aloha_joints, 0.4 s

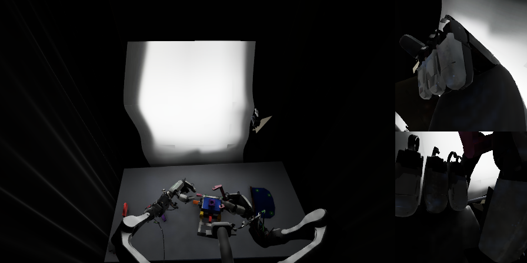R joints -65 -50 33 33 73 23, 347 -81 301, 24 70 68, -92 -6 39, 12, tips 31 94 73, 33 55 78, 25 75 10, 40 75 -2, 55 74 -17. L joints 51 -77 92 4 -47 -16, 478 72 124, -19 -95 26, 98 -21 -4, 24, tips 35 -99 69, 35 -48 71, 16 -73 11, 31 -72 -3, 44 -72 -18. Camera -56 55 1193, 70 -2 -71, -4 -100 -2
[0.898, -1.345, 1.600, 0.072, -0.822, -0.275, 0.25, 0.035, -0.099, 0.069, 0.035, -0.048, 0.071, 0.016, -0.073, 0.011, 0.031, -0.072, -0.003, 0.044, -0.072, -0.018, -1.129, -0.871, 0.579, 0.568, 1.267, 0.399, 0.13, 0.031, 0.094, 0.073, 0.033, 0.055, 0.078, 0.025, 0.075, 0.010, 0.040, 0.075, -0.002, 0.055, 0.074, -0.017]

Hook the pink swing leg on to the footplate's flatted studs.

[0.899, -1.344, 1.604, 0.069, -0.823, -0.273, 0.33, 0.035, -0.098, 0.069, 0.035, -0.049, 0.070, 0.016, -0.073, 0.011, 0.030, -0.072, -0.004, 0.044, -0.072, -0.018, -1.021, -0.771, 0.591, 0.654, 1.218, 0.131, 0.00, 0.031, 0.094, 0.073, 0.033, 0.055, 0.078, 0.025, 0.075, 0.010, 0.040, 0.075, -0.002, 0.055, 0.074, -0.017]
